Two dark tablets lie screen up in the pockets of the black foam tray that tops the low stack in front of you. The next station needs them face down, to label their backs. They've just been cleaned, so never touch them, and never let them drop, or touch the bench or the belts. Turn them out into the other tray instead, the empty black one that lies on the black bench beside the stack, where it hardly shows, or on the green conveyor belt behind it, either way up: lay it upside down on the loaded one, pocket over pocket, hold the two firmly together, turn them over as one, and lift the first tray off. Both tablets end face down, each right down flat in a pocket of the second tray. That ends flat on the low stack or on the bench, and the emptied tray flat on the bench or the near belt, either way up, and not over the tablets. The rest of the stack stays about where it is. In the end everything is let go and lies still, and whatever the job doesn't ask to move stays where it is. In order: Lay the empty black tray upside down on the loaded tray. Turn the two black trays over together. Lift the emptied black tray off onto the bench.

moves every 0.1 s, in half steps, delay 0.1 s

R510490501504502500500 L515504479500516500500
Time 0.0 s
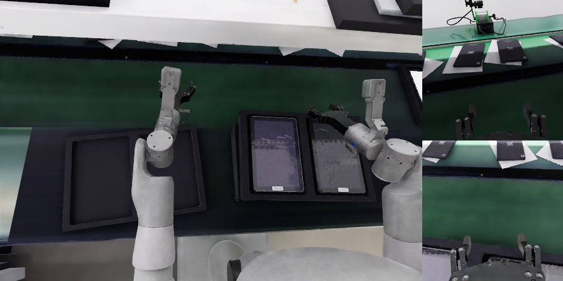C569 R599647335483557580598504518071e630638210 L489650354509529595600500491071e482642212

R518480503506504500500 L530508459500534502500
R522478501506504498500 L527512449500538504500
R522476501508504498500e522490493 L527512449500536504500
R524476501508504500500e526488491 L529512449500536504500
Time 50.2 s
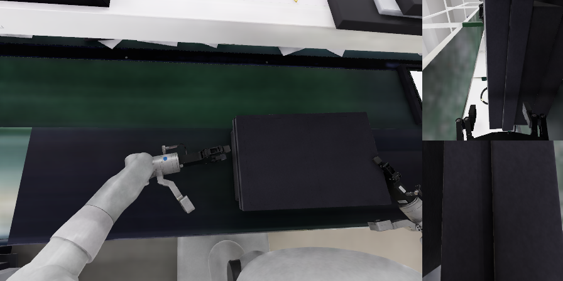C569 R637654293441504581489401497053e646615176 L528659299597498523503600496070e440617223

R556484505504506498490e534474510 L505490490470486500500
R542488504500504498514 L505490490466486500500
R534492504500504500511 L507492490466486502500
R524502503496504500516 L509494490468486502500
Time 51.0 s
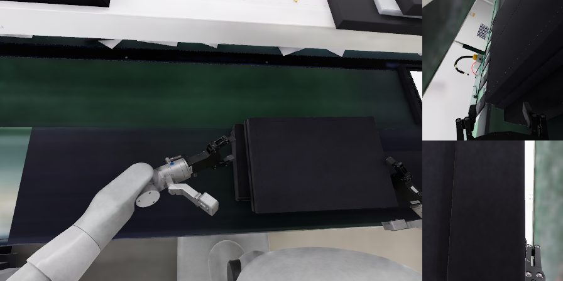C569 R648657293443511581489401505072e653610179 L532652300589508544513589456070e433609215

R510522507488502497500 L518498493468486498500
R516518505488508495500 L520500491466486496500
R524516503488512493500e505482488 L520500493466486496500
R540504500486518493500e505472480 L520500493466488494500
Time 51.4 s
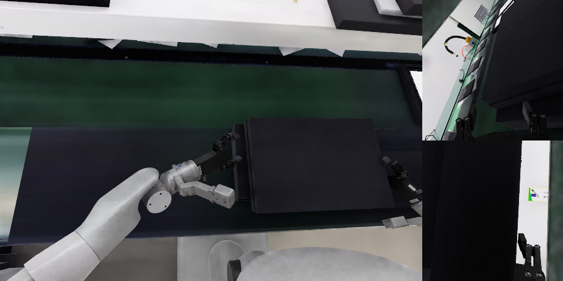C569 R651663294446521581487402517072e656607180 L536650301583518553525573437070e432607214

R552498497482522493500 L520498493466488494500
R554482497478526495500 L518500493466490492500
R548474496476528497500 L521498489466490490500
R530470500476526499500 L517500487466490490500
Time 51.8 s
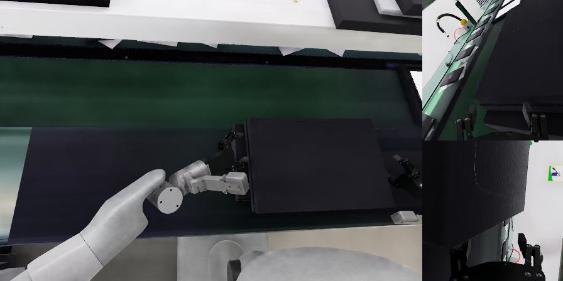C569 R660662294458533585487406531072e656602176 L539649301580525555535556425070e432607213

R516470501474524501500 L519498483467492488500
R506468504474524505500 L517500479467492488500
R502468506474524507500 L517498475469492486500
R500470508473522511500 L516500471469492484500
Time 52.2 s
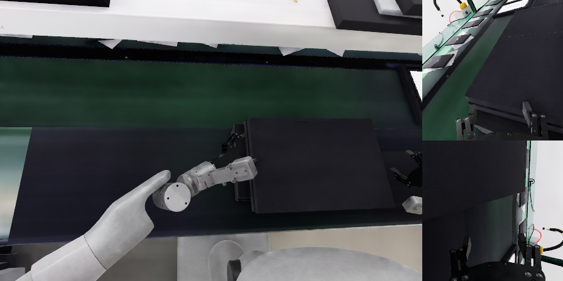C569 R665655296476551583498415552072e656594171 L543648300577532555547530417070e433608213

R499472510473522511500 L516500469469492482500
R499476512475522513500 L514500467469492480500
R497480512477522515500 L514500465471492480500
R497486510479524517500e509508514 L514502461471494478500
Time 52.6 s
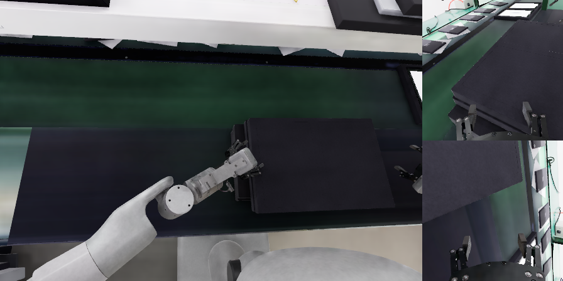C569 R665651297484565575516427567072e659589171 L545647295577533554556504417070e433609211

R493488510481524519500e507512516 L514502459471494476500
R493486512485524521500 L512502459473494477500
R491486512485522521500 L512502455473494477500
R489490509485522523500 L508504458475494481500
